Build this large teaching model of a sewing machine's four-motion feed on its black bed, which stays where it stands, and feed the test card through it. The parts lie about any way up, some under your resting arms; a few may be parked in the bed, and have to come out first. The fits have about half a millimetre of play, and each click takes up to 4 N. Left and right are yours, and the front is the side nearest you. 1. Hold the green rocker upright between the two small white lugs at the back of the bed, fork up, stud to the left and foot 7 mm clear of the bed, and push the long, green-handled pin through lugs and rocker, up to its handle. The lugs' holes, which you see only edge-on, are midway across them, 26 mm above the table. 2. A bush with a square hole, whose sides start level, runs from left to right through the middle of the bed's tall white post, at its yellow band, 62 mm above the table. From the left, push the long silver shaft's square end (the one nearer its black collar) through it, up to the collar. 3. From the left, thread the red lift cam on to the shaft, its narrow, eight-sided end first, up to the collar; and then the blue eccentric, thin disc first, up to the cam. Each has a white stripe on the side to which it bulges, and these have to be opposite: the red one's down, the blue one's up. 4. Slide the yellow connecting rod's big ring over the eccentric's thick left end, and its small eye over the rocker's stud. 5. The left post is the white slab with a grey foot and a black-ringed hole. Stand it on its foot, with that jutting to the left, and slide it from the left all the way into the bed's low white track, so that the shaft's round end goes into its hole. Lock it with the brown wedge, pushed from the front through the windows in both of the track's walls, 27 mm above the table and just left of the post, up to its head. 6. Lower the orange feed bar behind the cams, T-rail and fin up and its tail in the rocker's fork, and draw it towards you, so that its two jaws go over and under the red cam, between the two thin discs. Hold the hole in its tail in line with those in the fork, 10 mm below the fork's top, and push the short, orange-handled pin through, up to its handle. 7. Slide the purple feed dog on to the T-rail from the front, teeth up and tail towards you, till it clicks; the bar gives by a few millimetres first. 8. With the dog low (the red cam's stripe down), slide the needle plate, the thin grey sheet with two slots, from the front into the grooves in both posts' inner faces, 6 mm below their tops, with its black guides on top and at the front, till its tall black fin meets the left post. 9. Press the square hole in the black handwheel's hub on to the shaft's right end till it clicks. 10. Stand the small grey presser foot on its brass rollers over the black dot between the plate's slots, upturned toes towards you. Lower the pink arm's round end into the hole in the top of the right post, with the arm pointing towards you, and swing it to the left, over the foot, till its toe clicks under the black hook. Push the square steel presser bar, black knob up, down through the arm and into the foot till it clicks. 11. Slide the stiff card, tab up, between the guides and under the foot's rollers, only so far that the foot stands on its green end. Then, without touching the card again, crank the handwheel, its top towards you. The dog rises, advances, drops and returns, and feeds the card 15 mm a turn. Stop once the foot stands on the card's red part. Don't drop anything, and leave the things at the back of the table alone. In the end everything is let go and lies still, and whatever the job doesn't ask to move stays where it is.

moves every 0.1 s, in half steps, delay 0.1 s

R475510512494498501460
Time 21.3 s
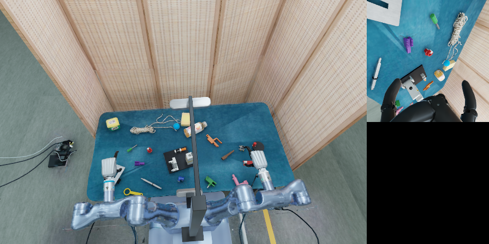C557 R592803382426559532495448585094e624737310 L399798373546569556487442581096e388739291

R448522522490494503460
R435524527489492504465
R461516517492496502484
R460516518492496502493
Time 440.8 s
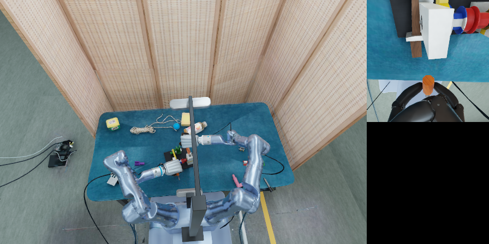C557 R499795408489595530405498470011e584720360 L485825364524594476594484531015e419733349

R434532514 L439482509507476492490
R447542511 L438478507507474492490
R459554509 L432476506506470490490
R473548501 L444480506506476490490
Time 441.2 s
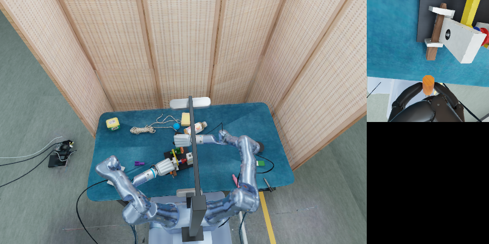C557 R488802412489595530405499470011e575728363 L473822365533593484586477546015e410734342

R484542495 L444482506506478490490
R494544497 L436478508506474490490
R500540496 L442482507505476493490
R502522495 L444482506505476493490
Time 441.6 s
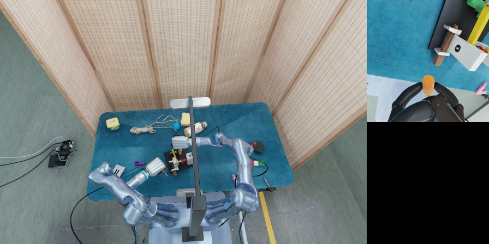C557 R486811412489595530405498470011e571735364 L462818366541591494575469559015e402736334

R500506496 L436478508506474490490
L443480509507476492490
L443480509507476492490
R501502497 L437478510506474490490
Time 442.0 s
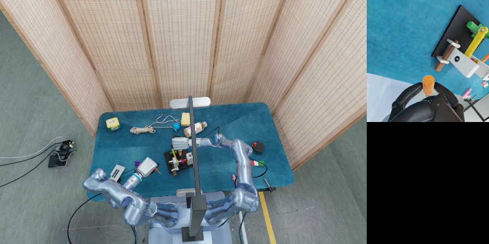C557 R486812412489595530405498470011e570737364 L451814367547588505562463569015e397738327

L443480509505476493490
L443480509507476492490
L434478509508472489490
L440482508505476493490
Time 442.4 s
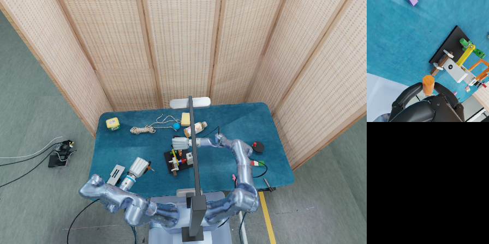C557 R486812412489595530405498470011e570737364 L437810369551584518544456578015e394739320

L445480508505476493490
L434476509509472491490
L442480507507476492490
L442482507505476493490
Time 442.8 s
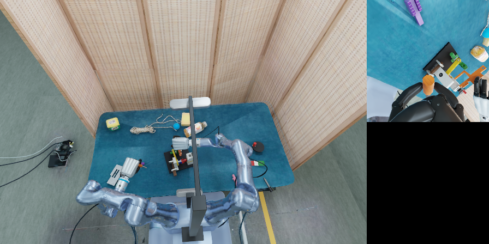C557 R486812412489595530405498470011e570737364 L427807370552580529530451582015e392740315

L436478508506474490490
L442480507507476492490
L442480507506476494490
L442480507507476492490
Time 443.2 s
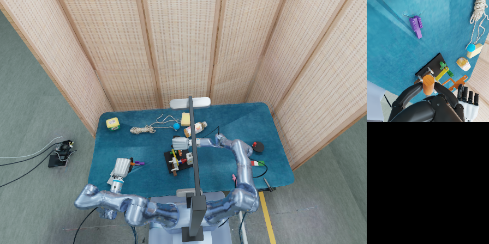C557 R486812412489595530405498470011e570737364 L416804371551576540513447584015e390740310

L444480506507478492490e492494473
L466488505503486496490e495494478
L472490504501490497490
L471490502503488496490
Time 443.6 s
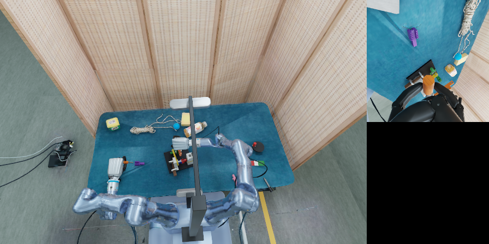C557 R486812412489595530405498470011e570737364 L408801372549572548500444583015e389739306

L469490501503488496490
L476492502503490496490
L480492504503492498490
L483492503503492498490
